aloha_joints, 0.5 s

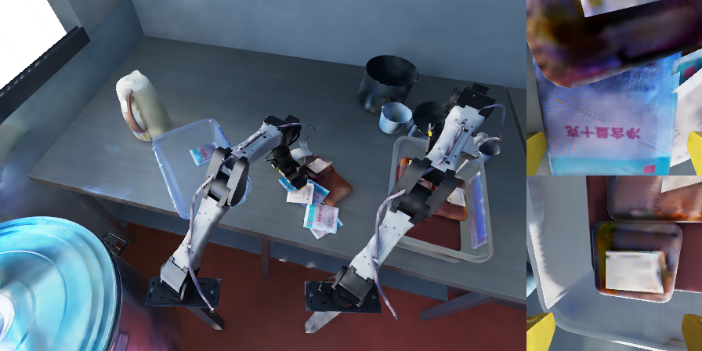R joints -36 128 137 -86 0 71, 383 -506 195, 20 -14 -97, -93 28 -23, 82. L joints -33 147 131 -72 23 24, 387 -95 29, -17 -34 -93, -81 -49 33, 94. Camera -179 -20 890, 56 3 -83, 3 -100 -1
[-0.572, 2.559, 2.289, -1.263, 0.397, 0.414, 1.00, -0.625, 2.228, 2.398, -1.499, 0.006, 1.243, 0.87]

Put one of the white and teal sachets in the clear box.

[-0.581, 2.575, 2.276, -1.208, 0.387, 0.404, 0.88, -0.625, 2.228, 2.398, -1.499, 0.006, 1.243, 0.87]
